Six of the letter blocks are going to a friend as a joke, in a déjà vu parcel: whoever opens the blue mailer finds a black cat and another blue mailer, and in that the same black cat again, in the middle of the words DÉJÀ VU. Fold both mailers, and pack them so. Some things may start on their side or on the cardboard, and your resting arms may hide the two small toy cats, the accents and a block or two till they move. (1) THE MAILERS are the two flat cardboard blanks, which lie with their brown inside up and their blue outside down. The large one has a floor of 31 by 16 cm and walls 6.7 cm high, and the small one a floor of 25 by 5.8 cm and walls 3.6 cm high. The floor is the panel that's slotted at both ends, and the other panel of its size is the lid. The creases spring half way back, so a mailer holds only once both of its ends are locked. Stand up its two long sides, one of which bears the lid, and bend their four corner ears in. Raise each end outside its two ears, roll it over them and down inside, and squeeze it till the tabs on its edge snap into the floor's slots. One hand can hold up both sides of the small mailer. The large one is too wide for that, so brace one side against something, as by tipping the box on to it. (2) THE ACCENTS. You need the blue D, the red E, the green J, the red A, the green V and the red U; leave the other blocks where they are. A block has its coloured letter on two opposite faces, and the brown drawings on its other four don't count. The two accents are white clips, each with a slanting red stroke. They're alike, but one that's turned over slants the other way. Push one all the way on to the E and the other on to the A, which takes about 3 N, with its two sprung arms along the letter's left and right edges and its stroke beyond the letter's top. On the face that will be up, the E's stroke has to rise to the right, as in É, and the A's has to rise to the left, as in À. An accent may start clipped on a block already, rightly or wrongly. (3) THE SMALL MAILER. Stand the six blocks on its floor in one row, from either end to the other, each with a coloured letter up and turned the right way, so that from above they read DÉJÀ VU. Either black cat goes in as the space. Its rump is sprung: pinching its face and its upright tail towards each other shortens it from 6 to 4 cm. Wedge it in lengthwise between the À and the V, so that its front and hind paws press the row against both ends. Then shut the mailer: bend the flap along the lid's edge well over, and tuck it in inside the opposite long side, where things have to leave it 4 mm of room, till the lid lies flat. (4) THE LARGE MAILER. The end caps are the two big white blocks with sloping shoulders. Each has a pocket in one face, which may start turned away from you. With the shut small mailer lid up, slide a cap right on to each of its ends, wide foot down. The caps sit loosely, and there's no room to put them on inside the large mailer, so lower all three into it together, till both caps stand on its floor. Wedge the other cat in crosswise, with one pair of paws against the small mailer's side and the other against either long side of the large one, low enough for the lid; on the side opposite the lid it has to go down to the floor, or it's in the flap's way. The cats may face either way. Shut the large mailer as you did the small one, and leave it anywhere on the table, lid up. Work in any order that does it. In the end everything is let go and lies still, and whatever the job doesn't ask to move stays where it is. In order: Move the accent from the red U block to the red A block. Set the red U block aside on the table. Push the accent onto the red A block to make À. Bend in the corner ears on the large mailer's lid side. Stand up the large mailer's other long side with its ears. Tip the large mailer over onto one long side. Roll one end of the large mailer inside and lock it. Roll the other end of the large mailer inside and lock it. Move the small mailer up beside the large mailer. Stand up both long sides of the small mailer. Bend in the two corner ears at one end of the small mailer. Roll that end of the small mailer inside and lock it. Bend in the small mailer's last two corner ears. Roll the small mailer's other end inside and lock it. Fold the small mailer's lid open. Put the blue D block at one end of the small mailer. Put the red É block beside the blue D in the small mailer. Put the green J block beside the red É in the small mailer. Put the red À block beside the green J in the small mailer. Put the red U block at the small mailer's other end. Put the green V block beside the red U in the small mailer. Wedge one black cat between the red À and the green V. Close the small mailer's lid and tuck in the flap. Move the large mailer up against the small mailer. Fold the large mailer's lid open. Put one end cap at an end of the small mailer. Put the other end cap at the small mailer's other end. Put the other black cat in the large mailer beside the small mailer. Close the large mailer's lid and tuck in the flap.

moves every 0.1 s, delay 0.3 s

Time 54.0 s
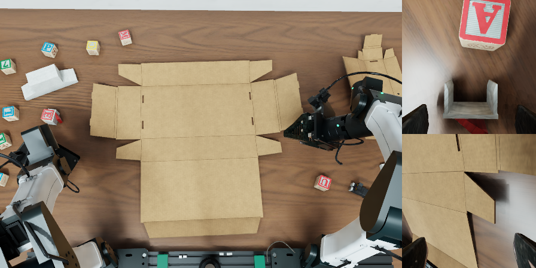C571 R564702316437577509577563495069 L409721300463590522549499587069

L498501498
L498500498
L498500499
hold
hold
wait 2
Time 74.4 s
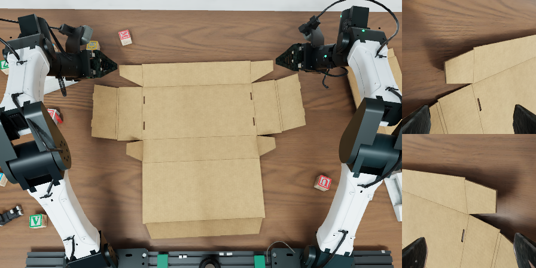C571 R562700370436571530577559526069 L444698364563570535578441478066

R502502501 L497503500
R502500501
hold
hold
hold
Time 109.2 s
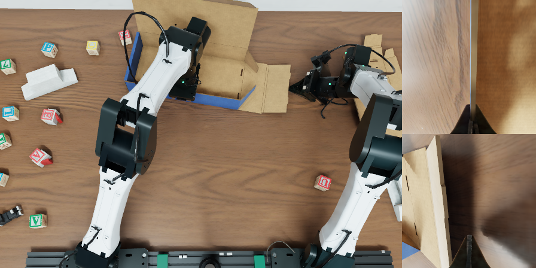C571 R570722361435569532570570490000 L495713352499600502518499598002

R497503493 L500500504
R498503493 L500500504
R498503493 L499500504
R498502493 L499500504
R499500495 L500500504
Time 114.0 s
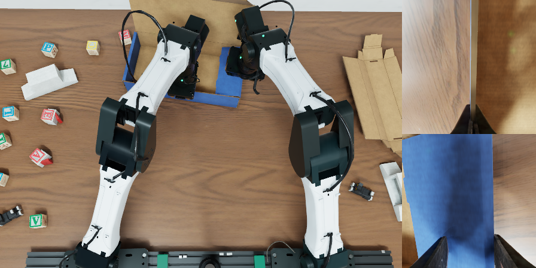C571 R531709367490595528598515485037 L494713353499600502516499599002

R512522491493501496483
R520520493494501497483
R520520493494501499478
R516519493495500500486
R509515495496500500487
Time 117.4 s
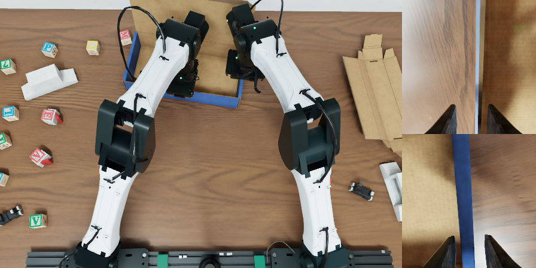C571 R535708364503598518599499485025 L494706351500600500519500598032

R556457475504496497526 L437462478504535502500
R563453483509494495526 L435461475505539502500
R572457491510491487512 L438462467505543502500
R581464494508488478500 L442466464506544501500
R585471493505486473500 L446473457505546501500
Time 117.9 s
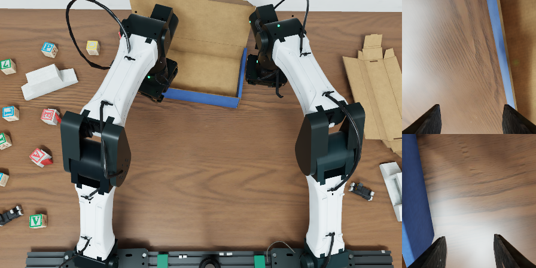C571 R553704354506599509599495486050 L474694341500600498551502586049

R586474489501486470500 L449478453505546501500
R584472483498486470500 L454484448504547501500
R583469480496487470500 L457488446505547501500
R574468479496488472500 L465492448505545501500
R566468479496490475500 L471495451505543501500
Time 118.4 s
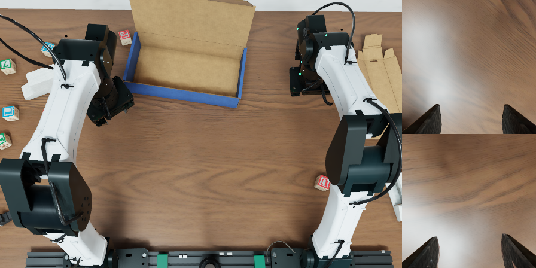C571 R585705346529595506596471500050 L450688319500600497587501549049

R545474486499494482500 L480496465505534501500
R529479494503497487500 L485496476505525502500
R514481503507499492500 L490494494505512502500
R507481508509500495500 L493492505505503502500
R506477509510500495500 L495491509505498502500
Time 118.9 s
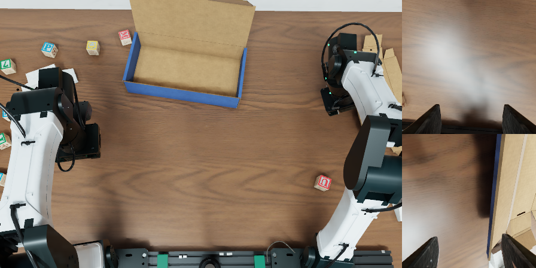C571 R607707337549587498586452514050 L438689298501600497600499504049

R505475508509500496500 L495491509505497502500
R505474506507501496500 L495491508505497502500
R505472508508501496500 L495491508505497502500
R505471508508501496500 L496491509505497502500
R505471508508501496500 L496491509505497502500
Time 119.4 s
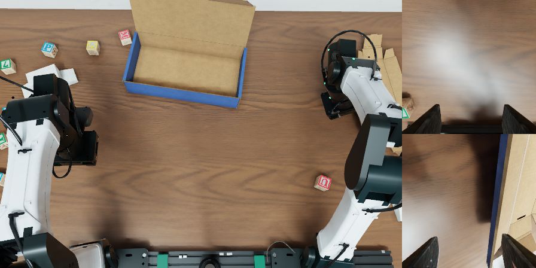C571 R607710337550587500586451514050 L438689297501600497600499500049

R505473508508501496500 L496491508504498502500
R504477507507501497500 L497492506504498502500
R503486505504501498500 L498494504503498501500
R501494504 L499496502
R500498502 L499496501
L499497501
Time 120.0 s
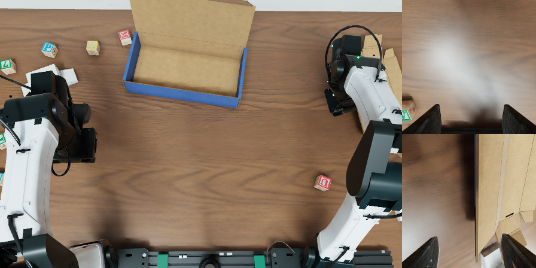C571 R608703338553585505584447511050 L437688299501600500600499501049

L500498500
hold
hold
hold
hold
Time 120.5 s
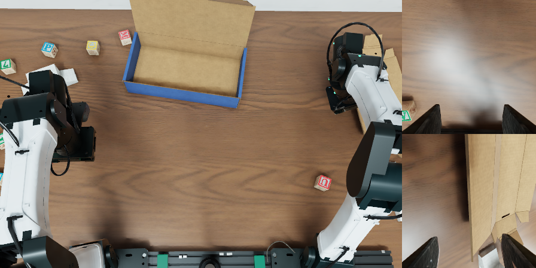C571 R609702339553585505584447510050 L437687300500600501600500502049

R504509500499499502500
R508517500498499505500
R514526499497499504500
R515534498496498503500
R511538498496497503500
R507540496494498503500
R501534493494498503500
R498528493494498503500
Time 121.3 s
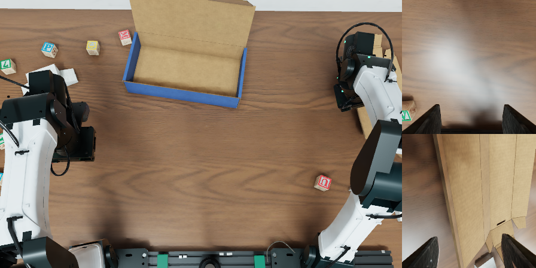C571 R615704341553584509584446505050 L437687300500600501600500502049

R496524492494497503500
R496523492494497503500
R496523492494497503500
R496523492494498503500
R497519493494498503500
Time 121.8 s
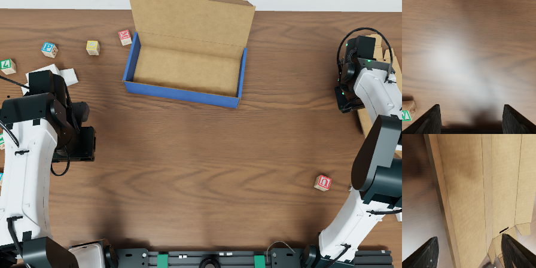C571 R616707341553584509584446505050 L437687300500600501600500502049

R498512496497499502500
R499505498
hold
hold
hold
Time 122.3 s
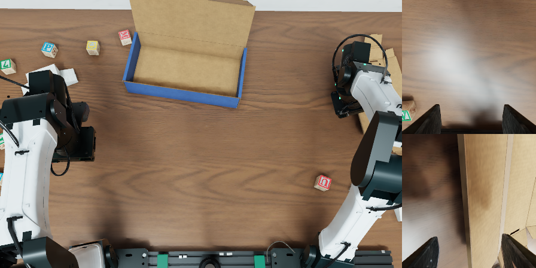C571 R615713339551586505585449510050 L437687300500600501600500502049

hold
R500499500500500500460
R500499500500500500460
R500499500500500500470
R500499500500500500488
hold
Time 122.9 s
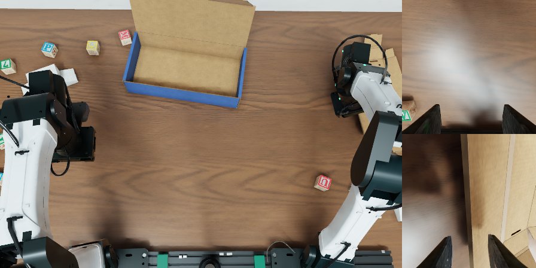C571 R615713339551586505585449510012 L437687300500600501600500502049

hold
hold
hold
hold
hold
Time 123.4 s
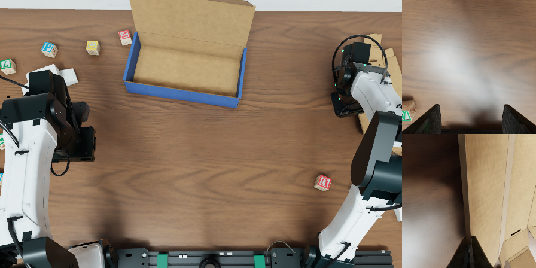C571 R615713339551586505586449510002 L437687300500600501600500502049

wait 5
R499476508504499497498
R497452516508498494498
R498431517509499491498
R500415517511499488498
R500410515512499487498
R499412510511500488498
R490432492505494490498
R480449477500488492498
R463469458497478495498
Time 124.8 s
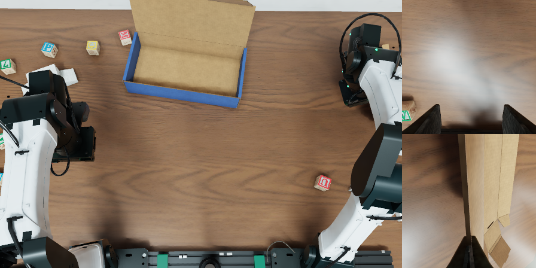C571 R615694341556583507582444510002 L437687300500600501600500502049

R452485446495470497498
R446491446498465498498
R443492450502463499498
R439493453504461499498
R436495454503458500498
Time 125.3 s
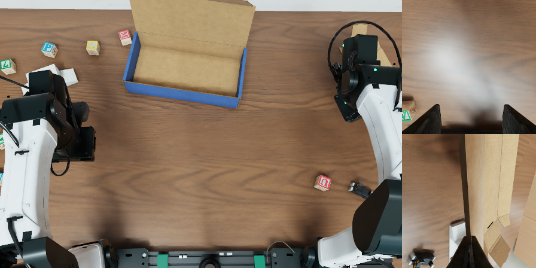C571 R601681323557580520573440532002 L437687300500600501600500502049

R434496458503455500498
R433497461502452500498
R430499463502454500498
R429500465501457500498
R425500472501463501498 L515502512500511495500
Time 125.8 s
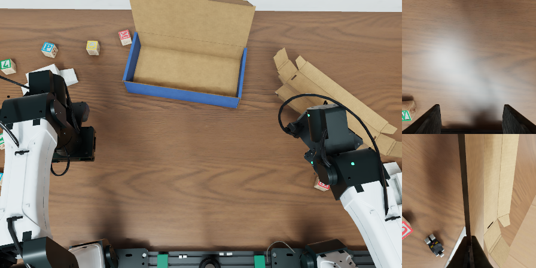C571 R577678306539578550549437560002 L437687300500600501600500502049

R423498478500469501498 L530504524500522491500
R424509481496479502498 L550508536500535484500
R426516483494487503498 L565514540500545479500
R429527484490496505498 L576518539501549475495
R430534485487501507498 L581518537502550474495
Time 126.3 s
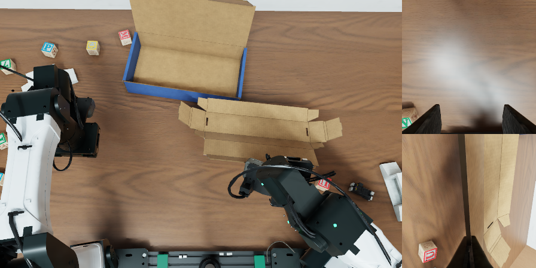C571 R542680291501579561502439579002 L443686305505600501599495487049

R447543482485503506498 L586519531502550473500
R464552477483502504498 L588519526503549472500
R481552474483501502498 L590519518504547471500
R493555472482500500498 L591519512504546470500
R499549472486500500498 L589519503503544470500
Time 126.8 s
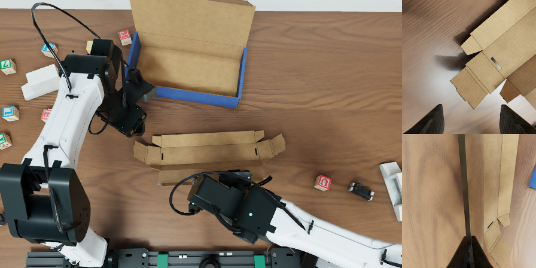C571 R520696286500588547495453588002 L468693318528596492573473437045

R500541475491501500498 L587519498503541470500
R501533477494501500498 L567517494501532476500
R500528479496501500498 L549514492500523482500
R500518485497501500498 L526514495499512489500
R500511491 L513516498498505494500
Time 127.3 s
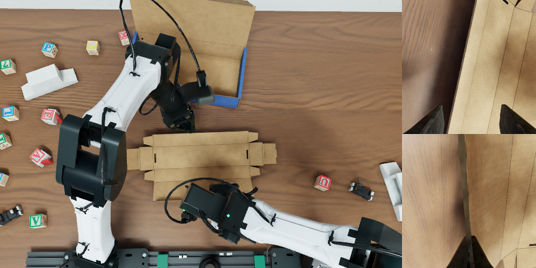C571 R517716278500594533496467594002 L503701322547583471513461409045

R500506495 L508514499497502496500
R500505495 L507513497497501497500
R500505495 L506511497497501497500
R500505495 L506510496496501497500
R500505495 L505510494495501497500
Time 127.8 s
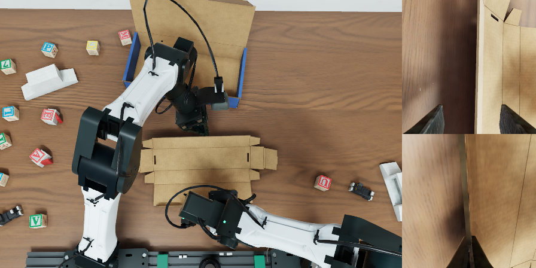C571 R517719276500595532497468595002 L508703322549581469503463407045

R500505495 L505510495496501497500
R500504495 L505509495496501497500
R501503496 L503507495497501498500
R501502496 L502505496
R501502497 L501503497
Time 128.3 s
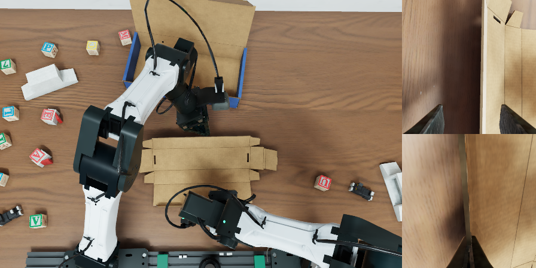C571 R517720276499595531498469595002 L509705322551580468503461408045

R501502498 L500502498
L500501498
hold
hold
hold
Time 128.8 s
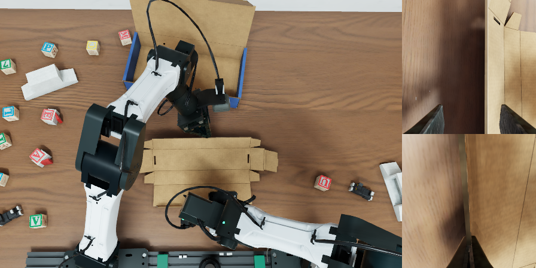C571 R517720276500595531498469595002 L509706321552579466502459409045

hold
hold
L500502490
L500504479
L501504478
L503495488504500499500
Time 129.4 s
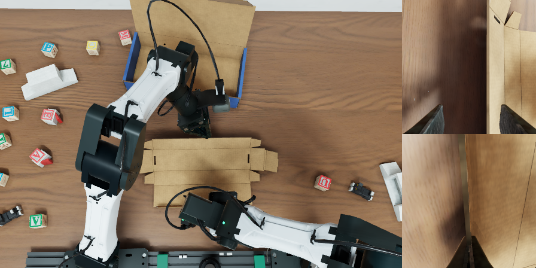C571 R517720275500595531498469595002 L509707320551579466501459409045

L503492500505499498500
L501494502503499499500
L501492503503499499500
L501491503
L500490503502499500460
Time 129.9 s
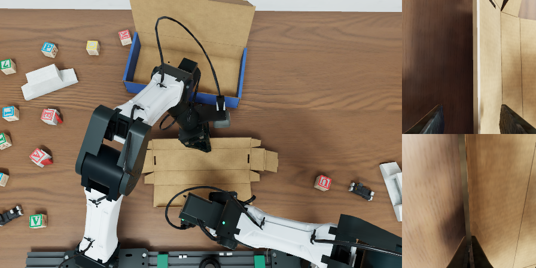C571 R517720275500595531498469595002 L510714313550578463500457410045

L501490503502499500460
L501490503502499500480
L500490505503499499500
L500490504503499499500
L500491504503499499500
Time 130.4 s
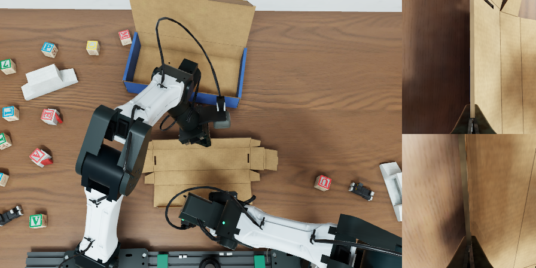C571 R517721275500595531497469595002 L510714313550578463500457410002

L500492504
L500495503
R499500498499500502528 L499498502
R498500497499500502528 L499499502
R498499499500500502518
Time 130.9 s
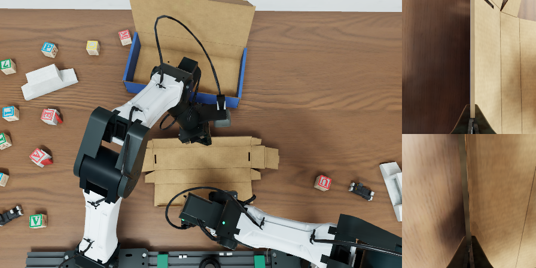C571 R517720276501595533497467595002 L510712313551578464500459409002

R496495504502501502500 L499503500
R497495506503501502500 L500504499
R497495506503501502500 L500504499
R488473507505502506500 L500504499
R478452508507502511500 L499504500
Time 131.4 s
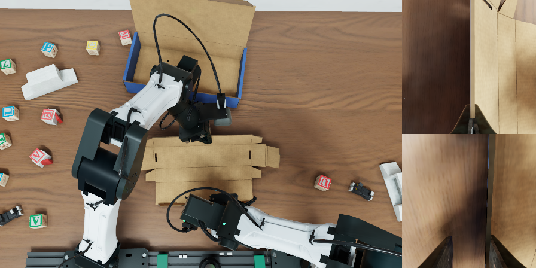C571 R518722273500596528496472596029 L510710314551579466500460408002

R477433505507502512500 L499504499
R481426501505502512500 L500503499
R507449498500498510540 L497506496503500503499
R525472497495494511540 L495509493507500504499
R535493498492487521540 L493510492511500504499
R537506498491482529525 L495505493514500504499
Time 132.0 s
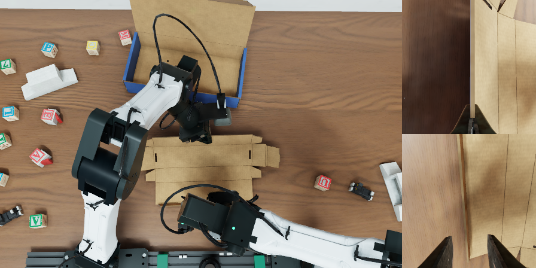C571 R514701273490594532498468595050 L510711315551579467501461408002

R528505503494478539513 L497503494515501503499
R520500505498474544500 L497505494515501503499
R514499506501473545500 L498506495514501503499
R509495504504472547500 L499507496512501502499
R498507497501475540500 L499508496510501502499
